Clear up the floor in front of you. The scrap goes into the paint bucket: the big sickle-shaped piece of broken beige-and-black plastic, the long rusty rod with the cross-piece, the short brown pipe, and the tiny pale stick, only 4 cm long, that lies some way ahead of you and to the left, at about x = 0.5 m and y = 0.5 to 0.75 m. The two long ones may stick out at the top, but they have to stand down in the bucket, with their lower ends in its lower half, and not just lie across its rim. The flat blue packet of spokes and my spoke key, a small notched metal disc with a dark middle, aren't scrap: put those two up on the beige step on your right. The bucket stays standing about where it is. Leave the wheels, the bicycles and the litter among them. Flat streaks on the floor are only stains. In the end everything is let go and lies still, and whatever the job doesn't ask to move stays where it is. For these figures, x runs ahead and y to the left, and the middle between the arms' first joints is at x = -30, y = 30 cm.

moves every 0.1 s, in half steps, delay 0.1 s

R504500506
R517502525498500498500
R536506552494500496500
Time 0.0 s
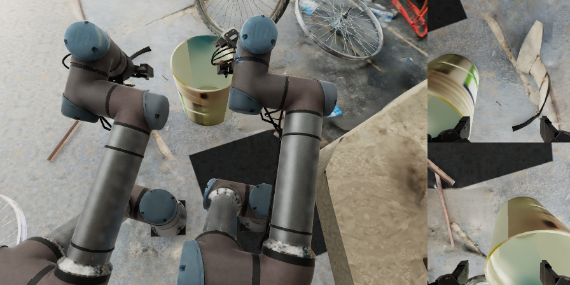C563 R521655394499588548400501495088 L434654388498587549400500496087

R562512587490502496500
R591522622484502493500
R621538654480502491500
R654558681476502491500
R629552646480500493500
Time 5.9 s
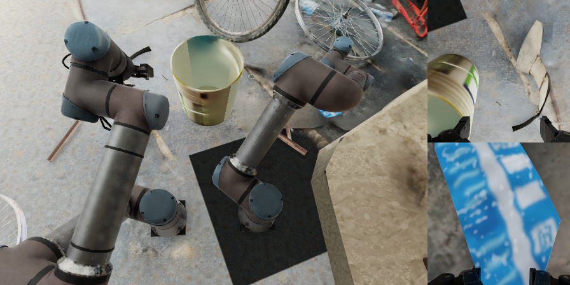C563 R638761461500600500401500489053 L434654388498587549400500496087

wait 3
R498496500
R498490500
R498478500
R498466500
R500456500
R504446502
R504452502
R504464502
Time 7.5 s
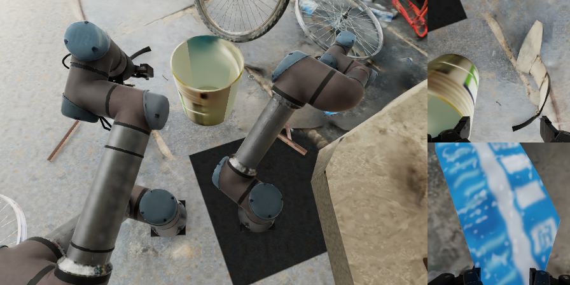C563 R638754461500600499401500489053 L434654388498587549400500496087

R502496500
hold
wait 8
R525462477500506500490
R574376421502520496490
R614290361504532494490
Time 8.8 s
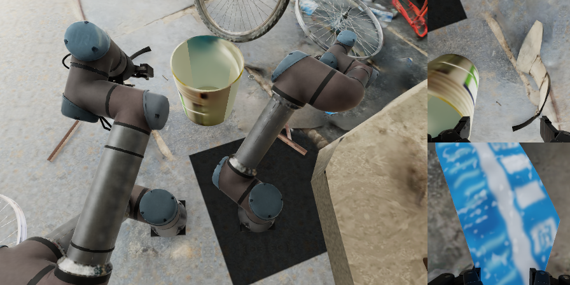C563 R642749458500600500400500492053 L434654388498587549400500496087

R604304373504530494490
R592312368504528494490
R558372407502520496490
R535418440502512496490
R518452465500508498490
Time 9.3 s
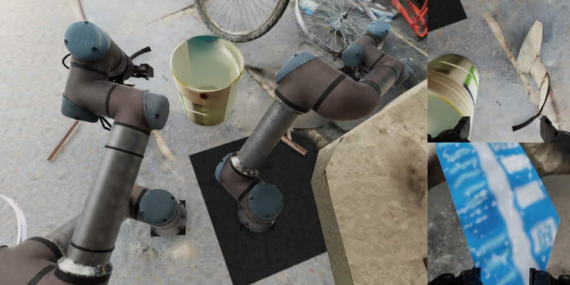C563 R654725442503600502400503505053 L434654388498587549400500496087

R507476482
R502488490
R500492494
R500494498
hold
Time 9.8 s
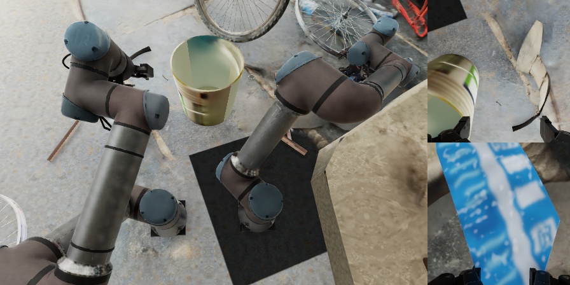C563 R655722440503600502400503507053 L434654388498587549400500496087

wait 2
R531504475500506500490
R602510405500520502490
R685518308500542504490
R670518320500538504490
R706524249500550506490
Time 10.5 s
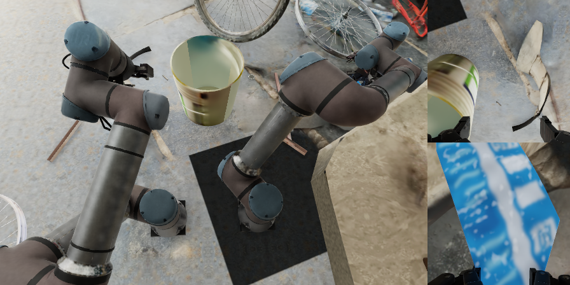C563 R671723424502600501402502519053 L434654388498587549400500496087

R651518305500538504490
R659520269500544506490
R612514327500532504490
R595514340500530504490
R561512391500520502490
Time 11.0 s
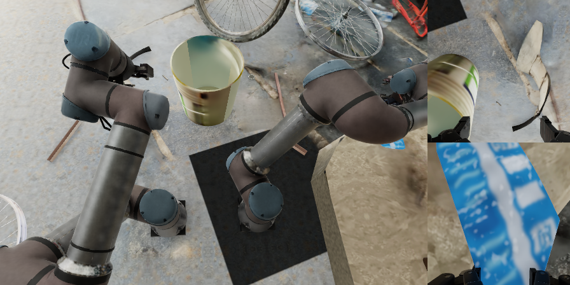C563 R691725396501600500407500537053 L434654388498587549400500496087

R537510430500512502490
R520508461500506502490
R509504482
R504504492
R500504498
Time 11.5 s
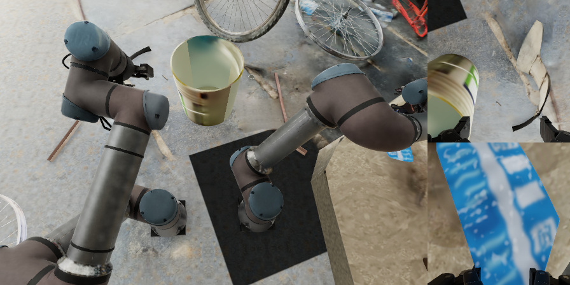C563 R696726387500600500409500542053 L434654388498587549400500496087

hold
hold
hold
R500512502
R500520500
R500524500
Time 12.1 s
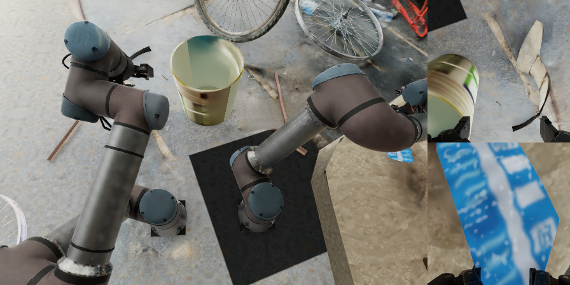C563 R696727387500600500409499542053 L434654388498587549400500496087

R500524500
R498520500
R500514500
R498510500500500500530
R498506500500500500530
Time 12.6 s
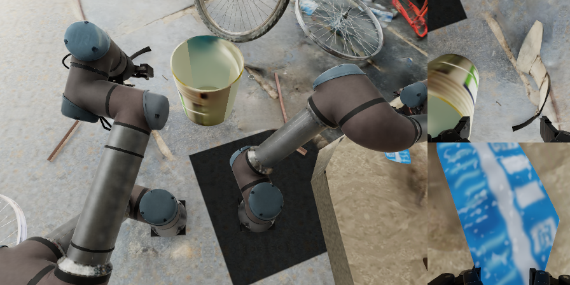C563 R696730387500600500409499542053 L434654388498587549400500496087

R498504500500500500530
R498500500500500500530
R498488500500502500527
R498476500500502500511
R498464500
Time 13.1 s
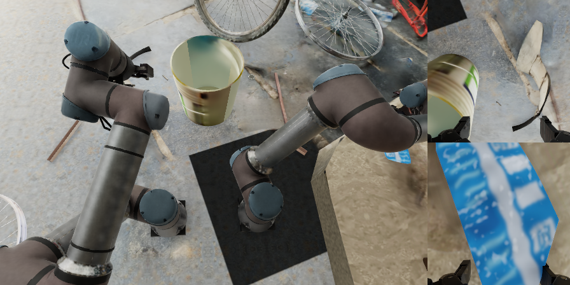C563 R696730387499600500409499542083 L434654388498587549400500496087

R500452500
R502444500
R502444500
R502442500
R500450500
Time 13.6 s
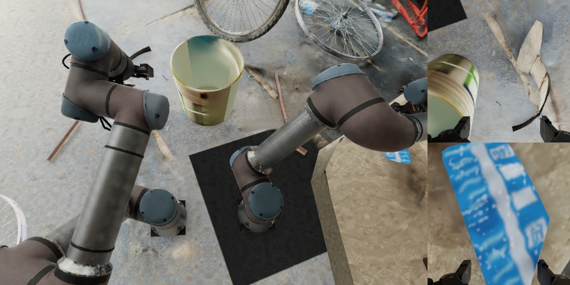C563 R696724387499600500409499542083 L434654388498587549400500496087

R500462500
R500474500
R500484500
R500488500
R500492500
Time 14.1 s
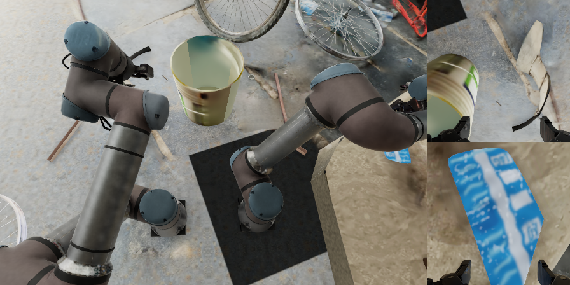C563 R696719387499600500409499542083 L434654388498587549400500496087

R500494500
hold
hold
hold
hold
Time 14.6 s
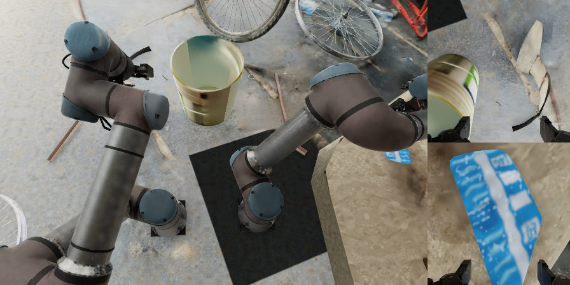C563 R696719387500600500409500542083 L434654388498587549400500496087

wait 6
R456494548500490498500
R351474645502468494500
R353472643502468494500
R260452705504452492500
R305462659502462494500
R297464649502462494500
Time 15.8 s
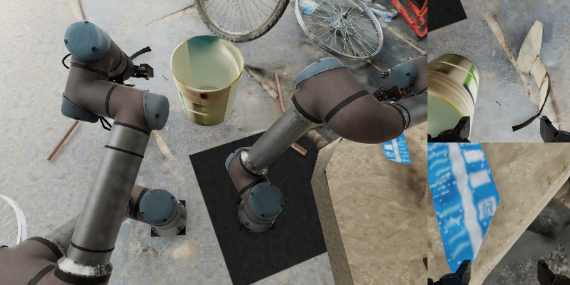C563 R675715408502600502404502528083 L434654388498587549400500496087

R353474601502472496500
R401482564502482498500
R444488535502490498500
R471492517
R486496507
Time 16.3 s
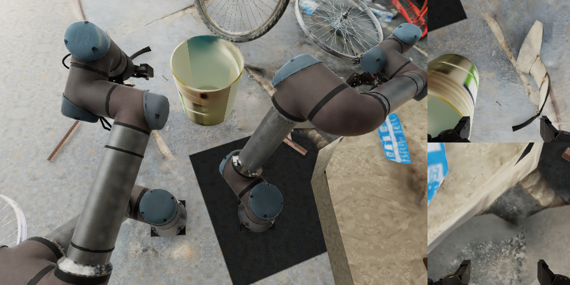C563 R657712420503600503401503517083 L434654388498587549400500496087

R494496504
R496498502
hold
hold
hold
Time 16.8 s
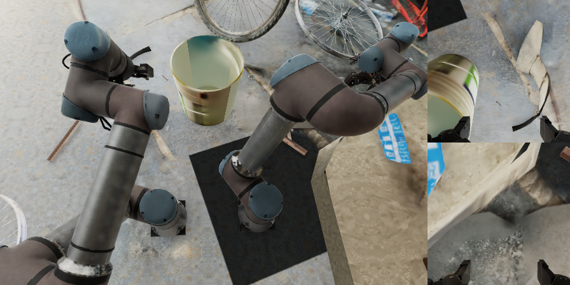C563 R656712420504600503401503516083 L434654388498587549400500496087

R491506514498496500500
R461522556498488500500
R413546616498474502500
R352576681498458502500
R367566660498462502500
R309588697498452502500
R349568647498462502500
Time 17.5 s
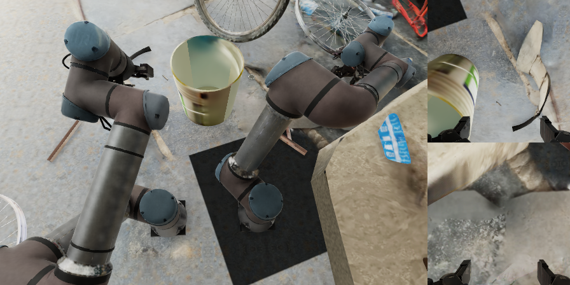C563 R637721443502600503400502498083 L434654388498587549400500496087

R286592680496452502500
R330572636498462502500
R262598663496452502500
R312576622498462502500
R247598639496452502500
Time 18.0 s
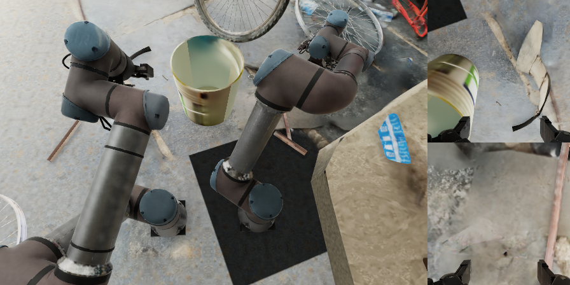C563 R611731464501600502402501478083 L434654388498587549400500496087

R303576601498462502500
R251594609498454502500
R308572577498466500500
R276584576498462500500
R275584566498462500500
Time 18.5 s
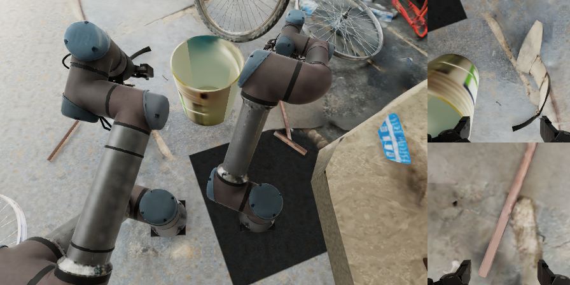C563 R575744480500600501410500456083 L434654388498587549400500496087

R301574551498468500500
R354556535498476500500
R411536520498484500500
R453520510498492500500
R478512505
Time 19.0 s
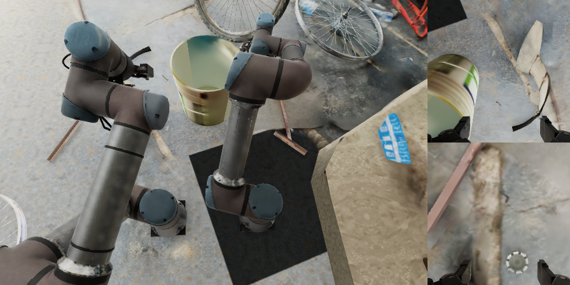C563 R554752486500600500416500446083 L434654388498587549400500496087

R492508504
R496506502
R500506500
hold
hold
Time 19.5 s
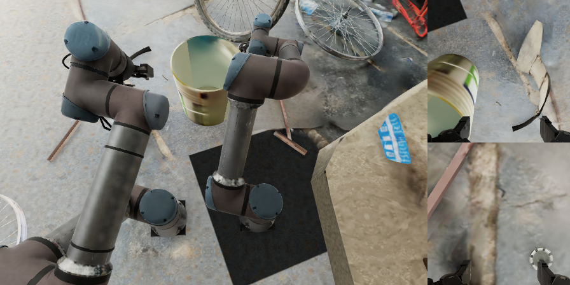C563 R553752486500600500416500445083 L434654388498587549400500496087

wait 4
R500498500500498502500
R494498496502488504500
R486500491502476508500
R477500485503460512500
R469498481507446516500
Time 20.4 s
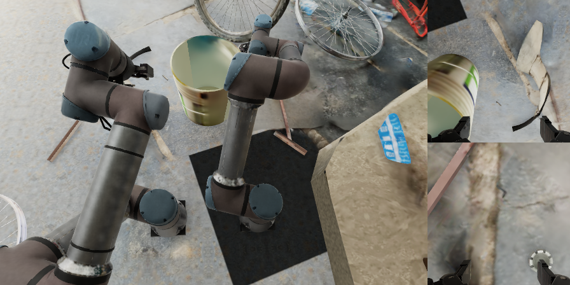C563 R552753485497600500421498438083 L434654388498587549400500496087

R463498476509434518500
R457498474511426521500
R455496472515422523500
R453496472517420523500
R455494472519424521500
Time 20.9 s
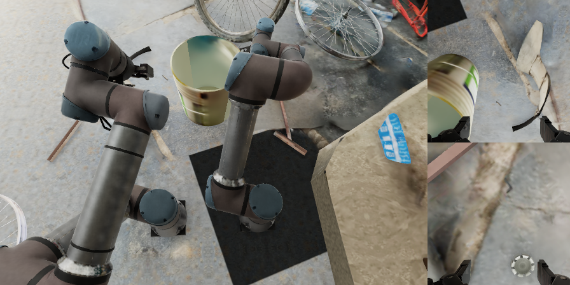C563 R547753481487599502447495416083 L434654388498587549400500496087

R459494474517430519500
R465492478517442515500
R475494483514456511500
R482494489510472506500
R490494494506484504500
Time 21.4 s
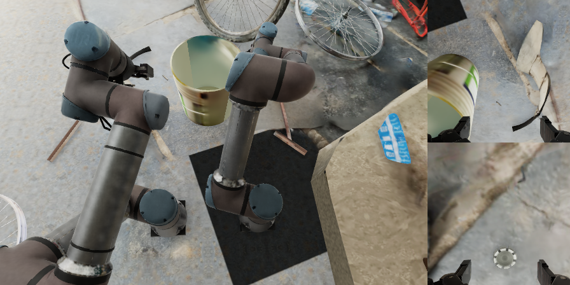C563 R542753478477597504476499403083 L434654388498587549400500496087

R494496498504492502500
R496496500
R498496500
hold
hold
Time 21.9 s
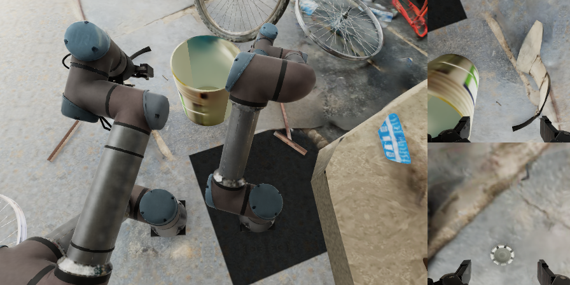C563 R541753478476597505479500402083 L434654388498587549400500496087

hold
hold
hold
hold
R498512502498500500473
R496522504498500500473
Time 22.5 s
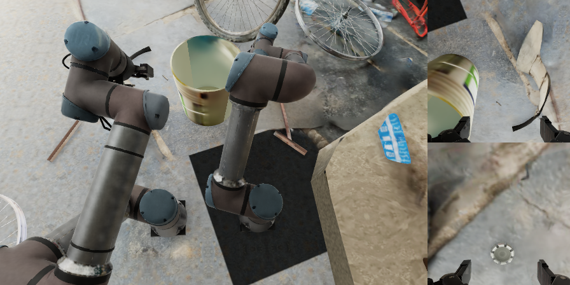C563 R541752478476597505479500402083 L434654388498587549400500496087

R492532504498500500473
R490540504
R490540504500500500485
R492538504
R492536502
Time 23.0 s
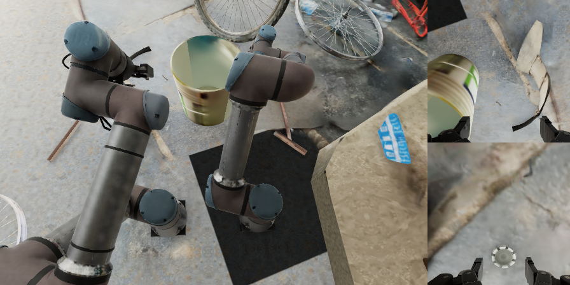C563 R540757478476597505479500402056 L434654388498587549400500496087

R494530500
R494524500
R496518498498498500460
R496512498498498500460
R496510498498498500460
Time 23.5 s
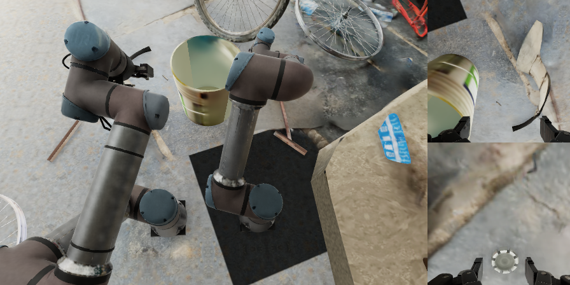C563 R539759478476597505479500402050 L434654388498587549400500496087

R498508498
R498506500500500500460
R498504500500500500464
R500504500500500500464
R500504500500500500464
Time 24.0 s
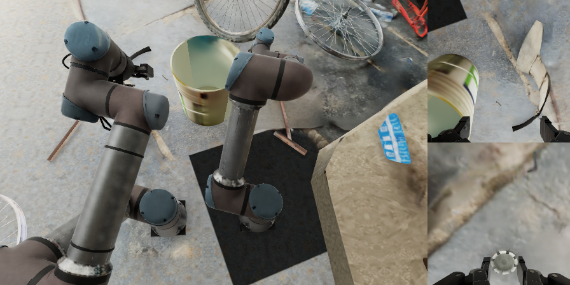C563 R539760478477597505479500402036 L434654388498587549400500496087

R500504500
R500504498
R500504498
R500504498
R500500498
R500494498
R500482498
R500470498
R500458500
R500448502
R500456502
R500468502
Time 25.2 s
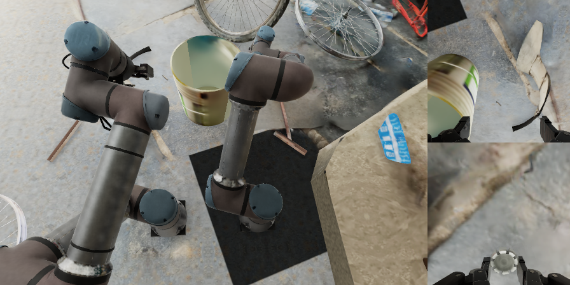C563 R539755478476597504479499402036 L434654388498587549400500496087

R500478502
R500486502
R500490502
R500492502
R500496502
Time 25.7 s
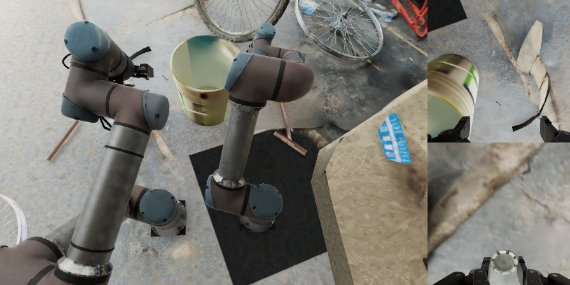C563 R539753478476597505479500402036 L434654388498587549400500496087

hold
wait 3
R514498497500502500490
R551490488500508500490
R607476475500516500490
R674460452500528500490
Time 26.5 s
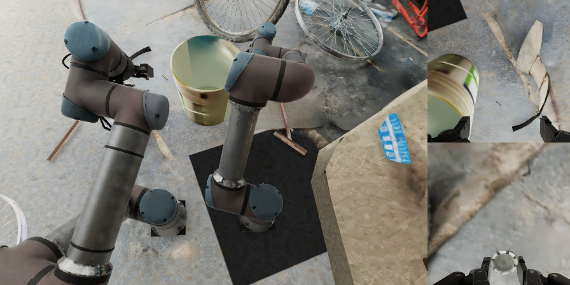C563 R544751478477597506476500403036 L434654388498587549400500496087

R740446423500538500490
R703454431500534500490
R741446401500540500490
R770438366498548502490
R722448384498540502490
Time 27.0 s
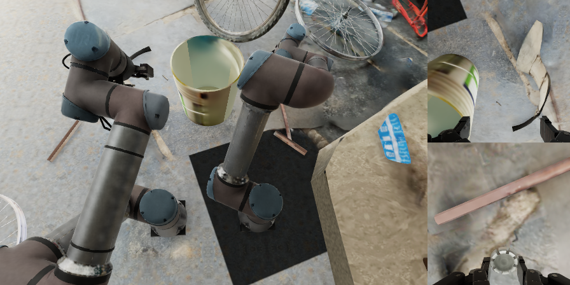C563 R579743466478597511458500409036 L434654388498587549400500496087

R754440341498550502490
R684456376500538500490
R716448330500546500490
R660460365500536500490
R691452317500546500490
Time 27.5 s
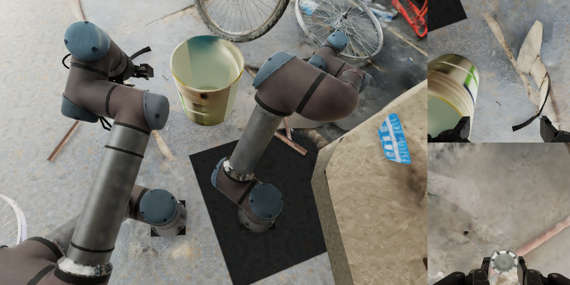C563 R611735444481597515438500421036 L434654388498587549400500496087

R643464354500536500490
R667456303500546502490
R623468345500534502490
R639460298500544502490
R641456260500552502490
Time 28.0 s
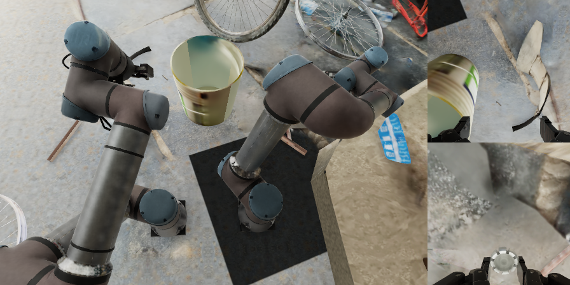C563 R634729419485597519423500436036 L434654388498587549400500496087

R611466299500544500490
R606464275500548500490
R591468270500550500490
R579468263500550500490
R562472273500548502490
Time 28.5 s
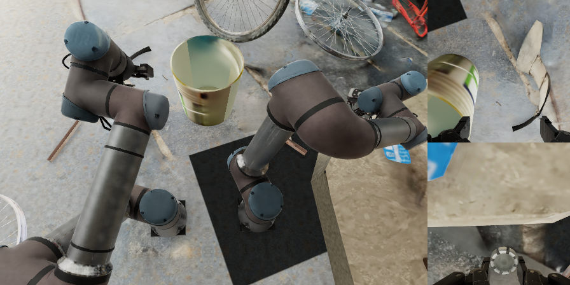C563 R651723385490597522409501458036 L434654388498587549400500496087

R543478306500542502490
R527486353500532502490
R514492405500520502490
R507498444500512502490
R501500472
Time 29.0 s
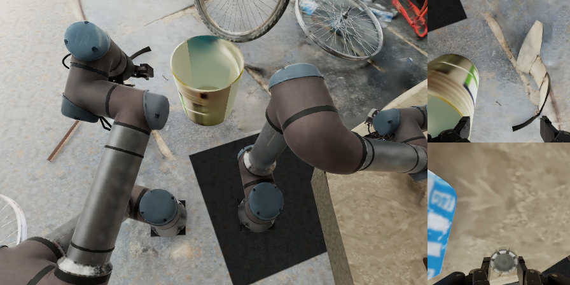C563 R656720364493597524404500473036 L434654388498587549400500496087

R499502486
R496502494
R496502496
R498502498
hold
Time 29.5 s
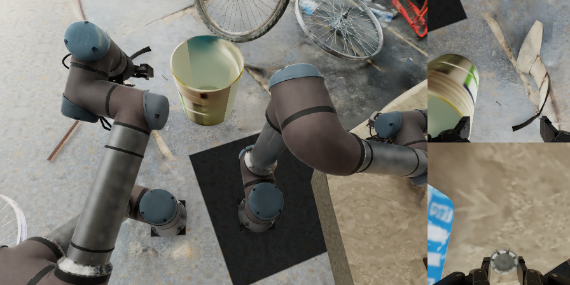C563 R656720363493597524404500474036 L434654388498587549400500496087

hold
R500514502
R500526502
R500536502
R500544502
R500548500
R500538500
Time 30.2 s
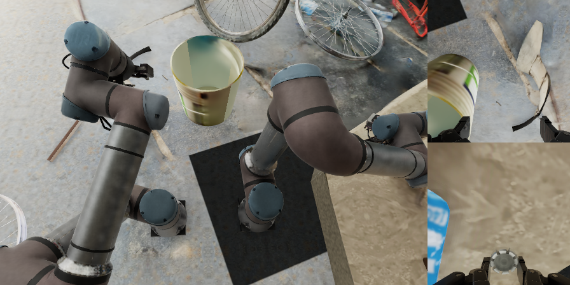C563 R655724362493597524404499474036 L434654388498587549400500496087

R502530500
R502524500
R502518502
R502514502
R502510502500500498515
